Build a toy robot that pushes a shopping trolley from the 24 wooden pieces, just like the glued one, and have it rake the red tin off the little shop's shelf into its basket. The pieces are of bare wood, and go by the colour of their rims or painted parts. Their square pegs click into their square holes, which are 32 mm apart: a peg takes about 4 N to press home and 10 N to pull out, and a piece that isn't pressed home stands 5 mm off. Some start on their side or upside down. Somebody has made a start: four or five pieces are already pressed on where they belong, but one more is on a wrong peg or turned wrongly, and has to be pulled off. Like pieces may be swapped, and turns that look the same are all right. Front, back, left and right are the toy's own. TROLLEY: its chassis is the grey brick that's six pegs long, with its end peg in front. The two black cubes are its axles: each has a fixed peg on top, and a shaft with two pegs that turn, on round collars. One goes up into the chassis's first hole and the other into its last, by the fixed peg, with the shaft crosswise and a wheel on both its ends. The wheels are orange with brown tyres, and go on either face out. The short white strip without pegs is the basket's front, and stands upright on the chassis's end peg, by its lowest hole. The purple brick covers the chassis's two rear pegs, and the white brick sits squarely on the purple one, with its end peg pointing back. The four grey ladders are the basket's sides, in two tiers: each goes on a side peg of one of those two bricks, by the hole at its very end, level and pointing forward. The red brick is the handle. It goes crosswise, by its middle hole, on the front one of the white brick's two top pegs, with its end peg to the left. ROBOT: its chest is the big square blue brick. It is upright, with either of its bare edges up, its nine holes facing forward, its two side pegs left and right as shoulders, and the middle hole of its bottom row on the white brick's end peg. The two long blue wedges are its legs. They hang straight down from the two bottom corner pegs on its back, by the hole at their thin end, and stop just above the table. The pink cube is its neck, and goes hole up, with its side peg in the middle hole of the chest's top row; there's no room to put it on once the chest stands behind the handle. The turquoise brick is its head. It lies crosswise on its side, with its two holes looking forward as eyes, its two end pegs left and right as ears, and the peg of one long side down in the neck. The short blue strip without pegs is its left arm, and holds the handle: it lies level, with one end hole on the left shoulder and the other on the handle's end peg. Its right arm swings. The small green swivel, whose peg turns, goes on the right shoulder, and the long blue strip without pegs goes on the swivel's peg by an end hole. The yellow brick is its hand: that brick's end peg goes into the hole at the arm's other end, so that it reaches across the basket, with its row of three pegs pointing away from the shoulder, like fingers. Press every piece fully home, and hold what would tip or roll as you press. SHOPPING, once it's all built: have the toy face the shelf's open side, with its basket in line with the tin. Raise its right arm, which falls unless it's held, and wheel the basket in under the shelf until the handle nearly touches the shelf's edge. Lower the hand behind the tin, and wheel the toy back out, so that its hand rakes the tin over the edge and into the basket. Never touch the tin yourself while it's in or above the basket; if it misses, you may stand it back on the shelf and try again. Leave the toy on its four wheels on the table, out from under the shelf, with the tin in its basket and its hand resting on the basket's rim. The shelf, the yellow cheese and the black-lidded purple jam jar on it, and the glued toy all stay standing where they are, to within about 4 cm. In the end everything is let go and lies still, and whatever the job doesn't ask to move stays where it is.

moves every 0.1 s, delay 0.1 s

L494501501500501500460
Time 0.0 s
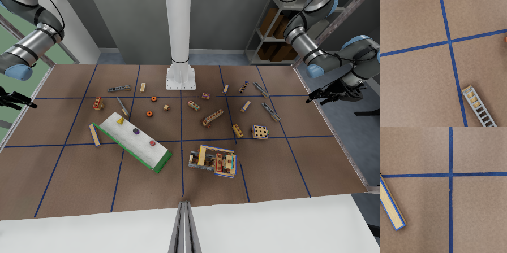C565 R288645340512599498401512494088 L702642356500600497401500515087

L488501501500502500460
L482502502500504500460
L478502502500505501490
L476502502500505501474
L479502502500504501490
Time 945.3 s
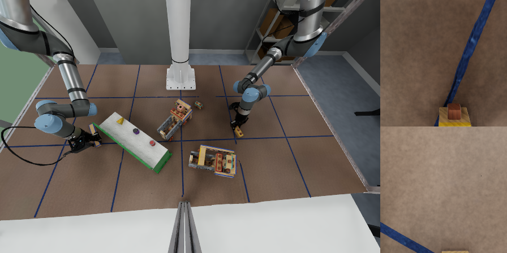C565 R352699308500600500416500446047 L598698337510597476593500538046

R500504499
R500504499
R500505499
R500505499
R500504499
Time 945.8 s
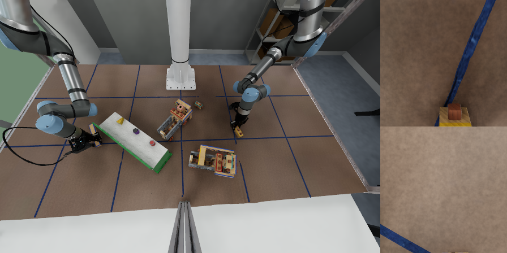C565 R352700307500600500416500446047 L598698337510597476593500538046

R500502500
R501501500500500500460 L500500501500500500460
R501501500500500500460 L500500501500500500460
R500501500500500500460 L500500500500500500460
R500500499
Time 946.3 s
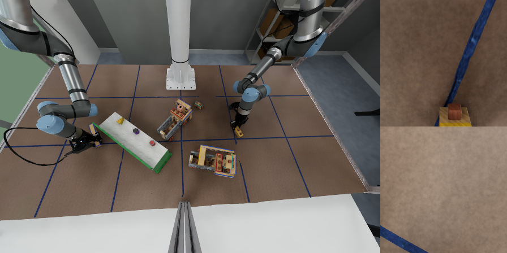C565 R352701308500600500416500446040 L598698337510597476593500538032

R500500499500500500461 L500500500500500500467
R500498500500500500469 L500500500500500500468
R500498500500500500469 L500500500500500500468
R499498500500500500469
hold
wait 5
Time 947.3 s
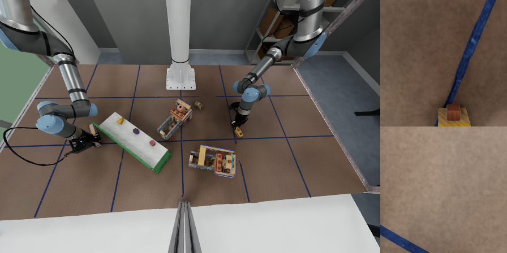C565 R351700307500600500416500446032 L597698337510597476593500538032

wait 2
R501492500 L500492500
R500483500 L500484500
R500467500 L495471500499498504490
R500452500 L490460499497495509490
R501453500 L486463500498494511490
R501457501 L484469500498494511490
R501464501 L483476499498495510490
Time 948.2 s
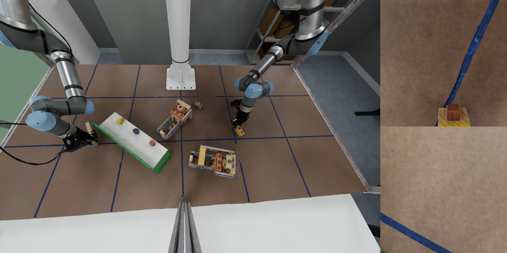C565 R352689307500600500416500446032 L595689337504597475591507541032

R501470501 L484481499499495509490
R501473501 L484484499499496508490
R501474501 L484486499499496508490
R501475500 L484487499499496508490
R501477500 L485488499499496507490
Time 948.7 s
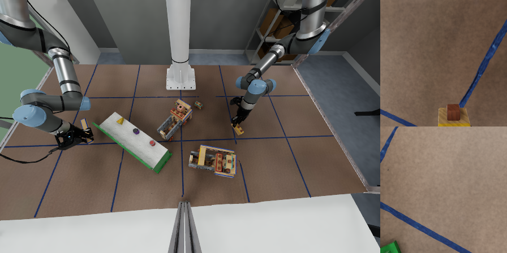C565 R352680308500600500416500446032 L590684336497596473588515545032

R501477500 L484489499499496507490
R501477501 L483489500499497507490
R502476501 L481489500500497507490
R502476501 L480489499500497508490
R502475501 L479489499500497508490
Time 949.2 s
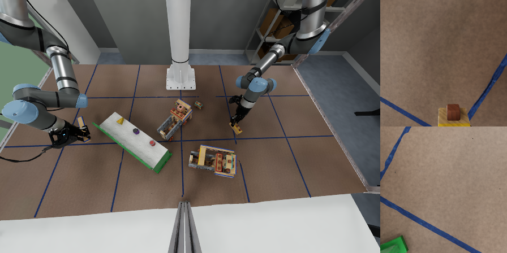C565 R352673308500600500416500446032 L585681336491596472585522548032

R502475501 L479488499500496508490
R502475501 L479488499500496508490
R502477500 L480489499500496507490
R502477500 L480489499500497507490
R503477500 L479490499500497507490
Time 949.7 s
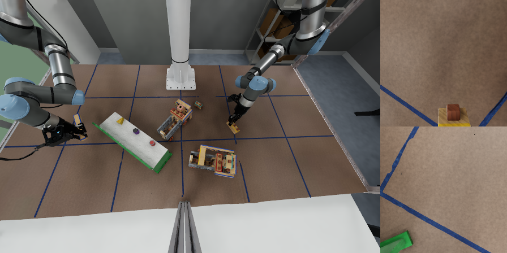C565 R352666308500600500416500446032 L579678336485595472581528551032

R503476500 L478490499500497507490
R503475500 L477490499500497508490
R504475500 L477490499500497508490
R504475501 L476490500501497508490
R504475501 L476491500501497508490
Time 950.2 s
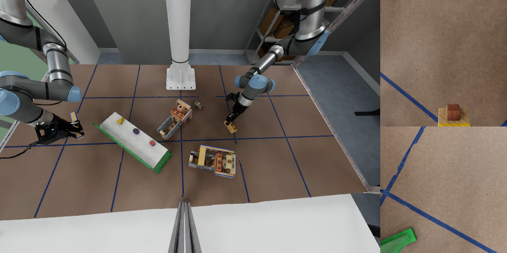C565 R353659308500600500416500446032 L573674336479593471577534554032

R504477501 L478492500501497507490
R504476500 L478492500501497507490
R504476500 L478492500501497507490
R504476500 L478492500501497507490
R504475501 L477492500501497507490
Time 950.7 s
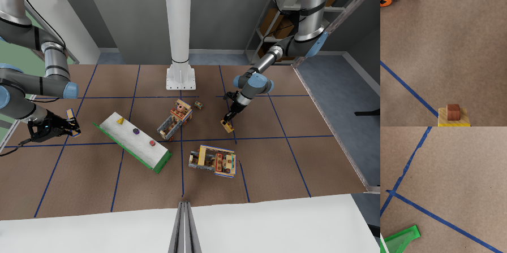C565 R354652308500600500416500446032 L566672336473592471573539556032

R504475501 L477492500501497507490
R505475501 L477492500501498507490
R505475501 L477492500502498507490
R505477501 L479493500502498506490
R505477501 L478493500502498506490
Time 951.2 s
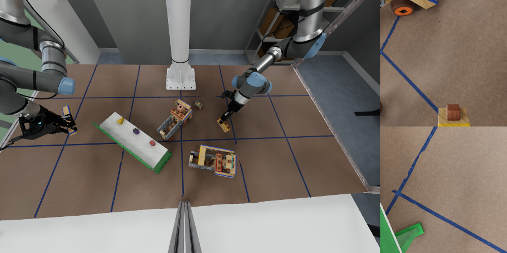C565 R355644309500600500416500446032 L560669335467590471568544559032

R505477501 L478493500502498506490
R505476501 L477493500502498506490
R505476501 L477493500502498507490
R505475501 L477493500502498507490
R506475501 L476493500502498507490
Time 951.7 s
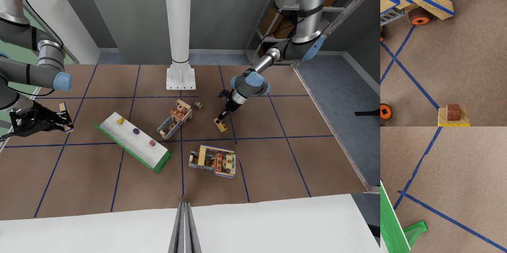C565 R356638309500600500416500446032 L553667335462588472564547561032

R506475501 L476493500502498507490
R505477501 L478493500501498506490
R506478501 L478493500502498506490
R506478501 L478493500502498506490
R506477501 L478493500502498506490
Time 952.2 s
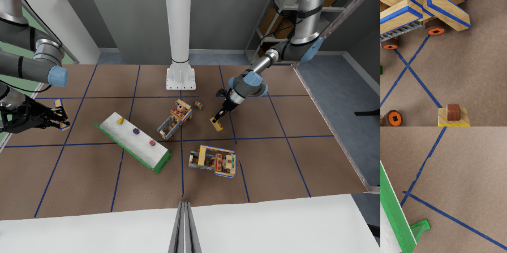C565 R358631310500600500416500446032 L547664335457586472559550563032

R506476501 L477493500502498506490
R506475501 L477493500502498506490
R507475501 L476493500502498506490
R507475501 L476493500502498506490
R506478501 L478494500502498505490
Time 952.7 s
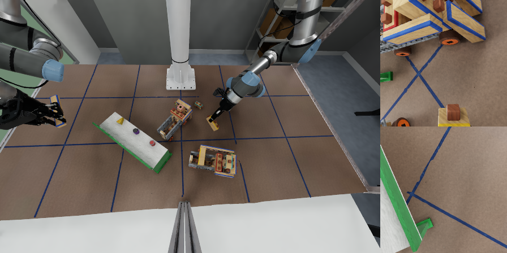C565 R359624310500600500416500446032 L540662335453584472554553566032

R507478502 L478494500502499505490
R507478502 L478494500503499505490
R507477502 L478493500503499506490
R508476502 L477493500503499506490
R508476502 L477493501503499506490
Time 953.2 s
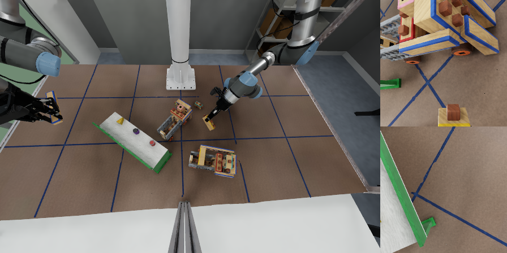C565 R361617311500600500416500446032 L533660335448581473550554568032

R508476502 L476493501502498506490
R508476502500499500490 L476493501502498506490
R507478502 L478494500502499505490
R508478502499498500490 L478494500502499505490
R508478502498497501490 L479493499502499505490
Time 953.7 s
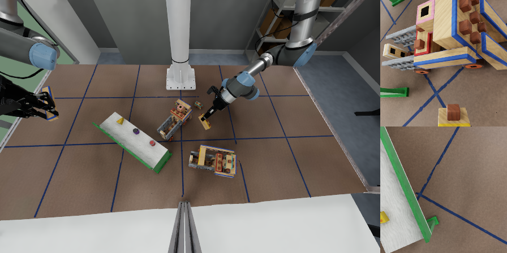C565 R363610312500600500416500445032 L527658335444579474546555570032

R509477502498496501490 L478493500503499505490
R509476502498496501490 L477493500503499505490
R509476502498496501490 L476493500503499505490
R509476503498496501490 L476493500503499505490
R509476503497496501490 L476493500503499505490
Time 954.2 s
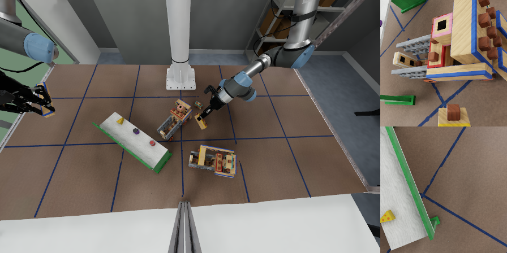C565 R366603312499600498419498442032 L519655335440576475542556572032

R509479502498496501490 L478493500503499505490
R509479502497496501490 L478493500503499505490
R510479502497495501490 L478493500502499505490
R510478503497495501490 L478493500502499505490
R511478503497494501490 L477493501502500504490
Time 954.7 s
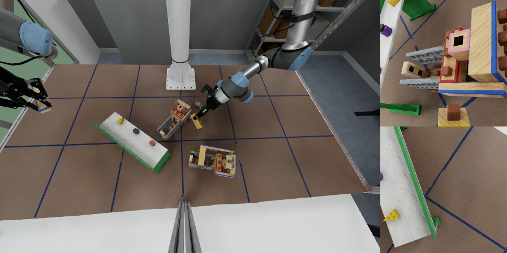C565 R368597313499600496421496439032 L514653335437574476538556574032

R511478503497494501490 L477493500503500504490
R511478503496494501490 L477493500503500504490
R511477503496494501490 L476493500503499505490
R511479503496494501490 L478493500503499504490
R511480503496494501490 L478493500503499504490
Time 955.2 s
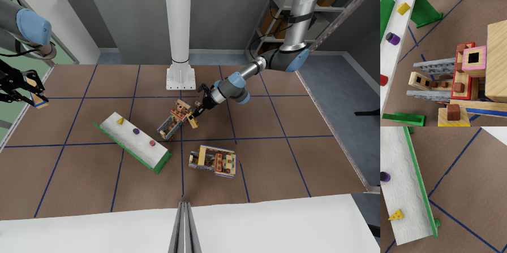C565 R372590314498600492425493434032 L507651335434572478535556575032

R512481504496494500490 L478493500503500504490
R513481504496493500490 L477493501503500504490
R513481504496493500490 L476492501503500505490
R514481504495492501490 L476492501503500505490
R514481504495492501490 L476492500503500505490
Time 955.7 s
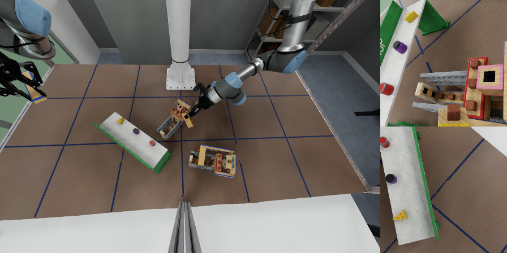C565 R375585315499599488429491430032 L500649335431569479532555577032

R514480504495492501490 L476492500503500504490
R512484503496494501490 L479493500502500503490
R512485504496494500490 L479493500502500503490
R512486504495493500490 L479493501502500503490
R513487504495493500490 L478492500502500504490
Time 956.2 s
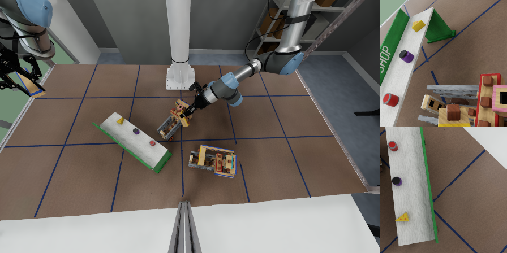C565 R379580317499599483435487426032 L494646334428567481530555578032

R514487504495492500490 L477492500503500504490
R515487504494492500490 L476491500503500504490
R516487504494492500490 L476491500503500504490
R516487504494492500490 L476491501503500503490
R513490503496494500490 L481493501502500503490
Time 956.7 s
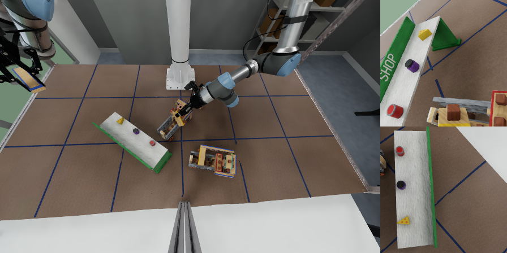C565 R383576318501597478440482422032 L487644334426565482527554580032

R515491504495493500490 L482494501
R517491505495492500490 L482494501502500502490
R519491506493490500490 L481493500
R521490506492489499490 L480492500502500502490
R522490506492489499490 L481492500502500503490
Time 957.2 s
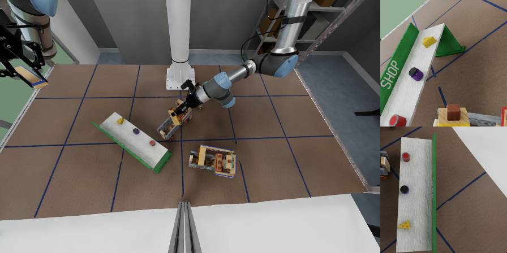C565 R387573319503596472447478418032 L481642334424563483526553581032

R522493507492490499490 L485495500
R523494507492490498490 L490497501
R524496508492490498490 L494498501
R524497508492490498490 L497499501
R523498507492490498490 L498500501
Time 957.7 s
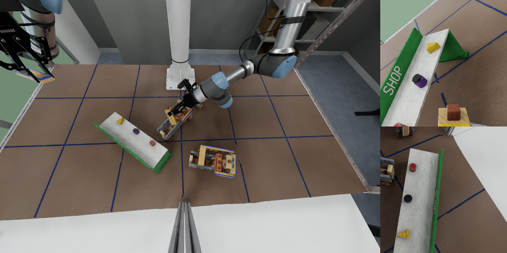C565 R394570321508593465455472415032 L478640334423562483525552581032

R523500507492490498490
R524502507492491497490
R524503508492491497490
R524504508492491497490
R524505508492491497490
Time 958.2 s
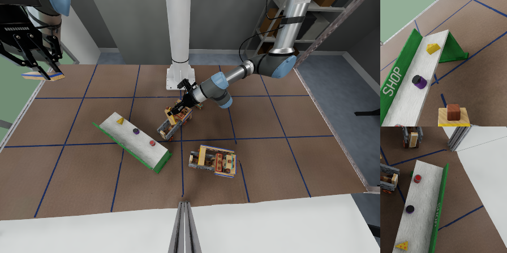C565 R401570323514590458463465414032 L478640334423562484525552582032

R522505507493492497490
R521506507493493497490
R521508507494494497490
R521509508494494497490
R522511508494494496490
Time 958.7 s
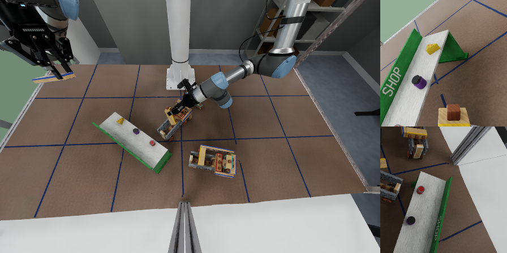C565 R407572325520586453468460414032 L478640335423562484525552582032

R522511508494494496490
R522512508494494496490
R522512508494494496490
R518509506495495497490
R517510506495496497490
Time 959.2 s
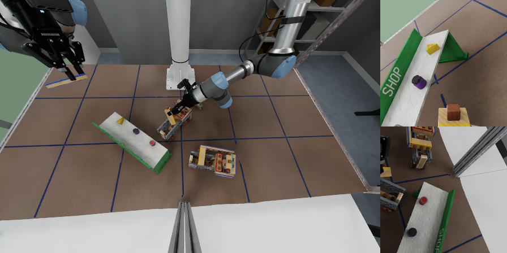C565 R413575327526582449472456415032 L478640335423562484525552582032

R517511506496497498490
R518513506496497497490
R519514506496497497490
R519515507496496497490
R520515507496496497490
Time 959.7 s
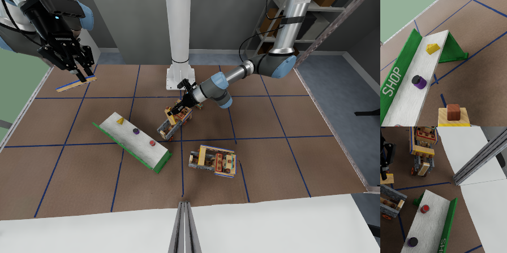C565 R418579329530579446473453416032 L478640335423562484525552582032

R520516507496496497490
R518514506496497497490
R518515506497497498490
R517515506497498498490
R517516507497498498490
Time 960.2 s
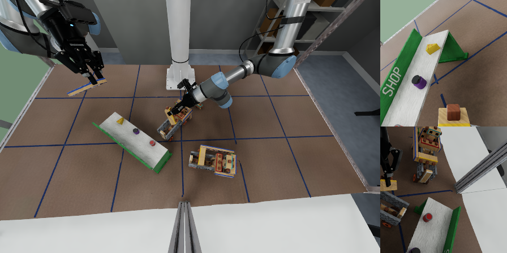C565 R424584331534576444475450417032 L478640335423562484525552582032

R518517507497498498490
R518518507498498498490
R518518507498498498490
R518518507498498498490
R516517506498498498490
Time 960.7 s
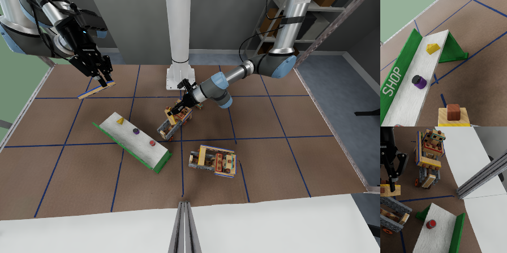C565 R428588333537574443476449418032 L478640334423562484525552582032

R516518505
R516518505
R516519505
R516520505
R516520505
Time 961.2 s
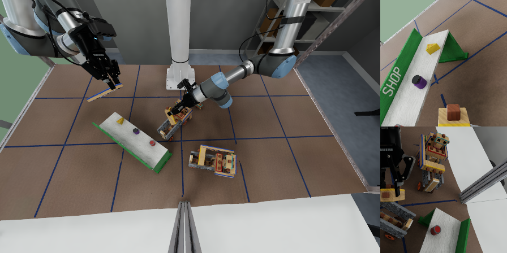C565 R433593334538572443476448418032 L478640334423562484525552582032

R516520506
R516520506
R515519505
R515519505
R515519505
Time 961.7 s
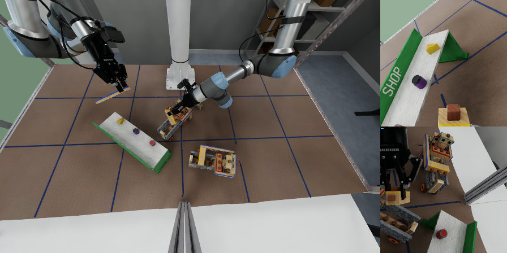C565 R437599336538572443476448418032 L478640334423562484525552582032

R515520505
R515520506
R515520506
R515521506
R516521506
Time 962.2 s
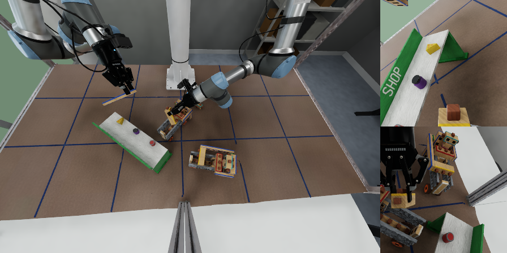C565 R441604337538572443476448418032 L478640334423562484525552582032

R514519505
R515519505
R515519505
R515519506
R516520506
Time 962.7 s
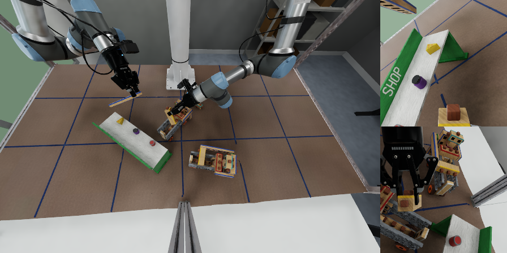C565 R446610339538572443476448418032 L478640334423562484525552582032

R516520506
R516521506
R516521506
R515519505
R515519505
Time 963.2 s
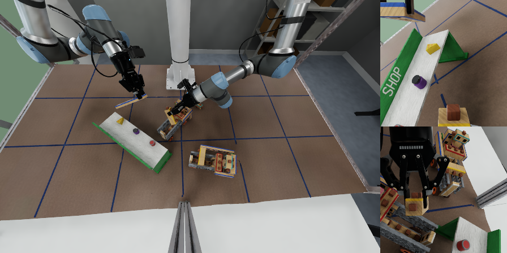C565 R450615341538572443476448418032 L478640334423562484525552582032

R515519505
R515519506
R515518506
R515517506
R514516505
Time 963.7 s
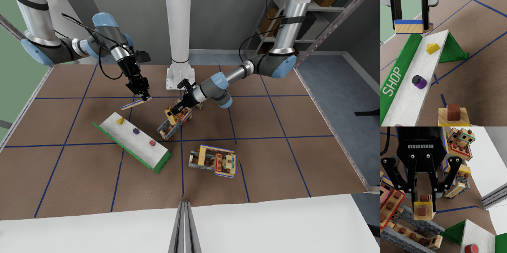C565 R454621342538572443476448418032 L478640334423562484525552582032

R513515505
R512514504
R511513504
R509511503
R509509503
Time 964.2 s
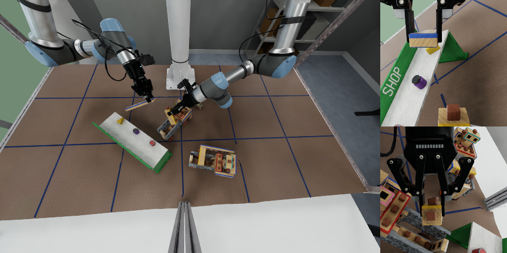C565 R457625343538572443476448418032 L478640334423562484525552582032

R508508503
R508507503
R508507503
R508507503
R507506503
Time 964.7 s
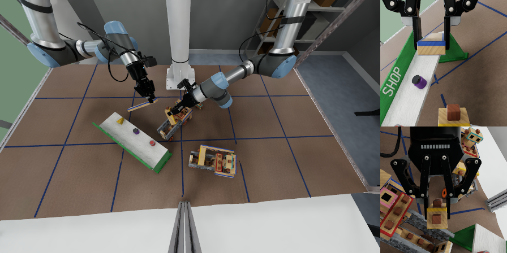C565 R459627344538572443476448418032 L478640334423562484525552582032

R507506503
R506505503
R506505503
R505504502
R505504502
